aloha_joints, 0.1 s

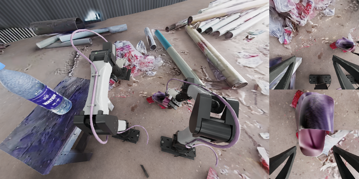R joints -4 90 52 -43 -23 -71, 287 -124 68, 16 39 -91, 93 -38 1, 90. L joints 13 75 92 -80 5 12, 275 219 304, 45 1 -89, 1 -100 -1, 90. Camera -93 -7 707, 56 24 -80, 24 -96 -12
[0.230, 1.317, 1.611, -1.400, 0.089, 0.207, 1.00, -0.076, 1.578, 0.903, -0.752, -0.410, -1.232, 1.00]

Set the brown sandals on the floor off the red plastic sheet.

[0.230, 1.317, 1.611, -1.400, 0.089, 0.207, 1.00, -0.062, 1.597, 0.859, -0.696, -0.406, -1.206, 1.00]
